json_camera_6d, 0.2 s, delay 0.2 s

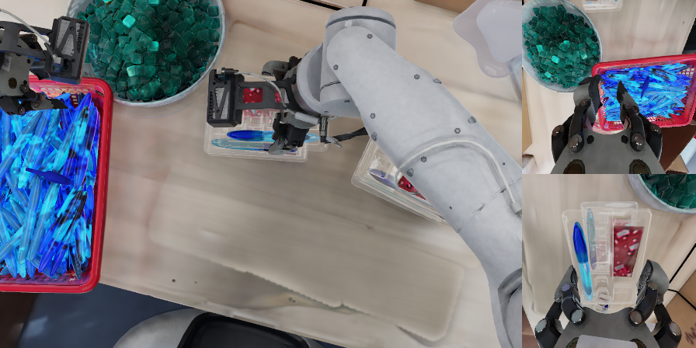R 20 -85 866, -34 12 93, 4 -99 15, 106. L -260 -106 793, 43 18 89, -10 98 -15, 24. Camera 926, 0 -16 -99
{"right": {"position": [0.020, -0.085, 0.866], "rotation": [-0.940, -0.090, -0.331, 0.043, -0.988, 0.145], "gripper": 0.106}, "left": {"position": [-0.260, -0.106, 0.793], "rotation": [0.898, 0.027, -0.440, -0.103, 0.983, -0.150], "gripper": 0.024}}

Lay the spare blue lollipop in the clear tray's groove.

{"right": {"position": [-0.004, -0.083, 0.904], "rotation": [-0.940, -0.088, -0.331, 0.038, -0.987, 0.153], "gripper": 0.103}, "left": {"position": [-0.275, -0.108, 0.791], "rotation": [0.898, 0.027, -0.438, -0.108, 0.981, -0.160], "gripper": 0.024}}
